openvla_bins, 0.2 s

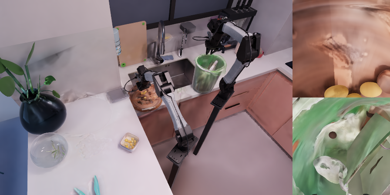R 449 -320 1294, -6 50 86, 100 2 6, 29. L -33 -72 1435, -16 31 94, 88 -39 28, 32. Camera 969, 0 -65 -76

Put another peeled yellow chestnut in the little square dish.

128 128 128 128 128 128 75 127 130 134 126 128 127 86
